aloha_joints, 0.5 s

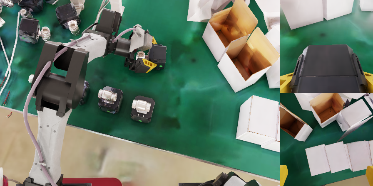R joints -43 76 98 -83 -5 -11, 217 -408 328, 43 -26 -87, -49 -87 1, 94. L joints -17 141 94 -13 68 58, 440 -61 40, -8 -94 -34, -100 9 0, 66. Camera -11 4 864, 36 -2 -93, -1 -100 2
[-0.295, 2.453, 1.635, -0.226, 1.178, 1.013, 0.70, -0.746, 1.329, 1.715, -1.442, -0.091, -0.199, 1.00]

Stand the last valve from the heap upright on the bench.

[-0.292, 2.354, 1.689, -0.375, 1.165, 1.032, 0.52, -0.746, 1.329, 1.715, -1.442, -0.091, -0.199, 1.00]
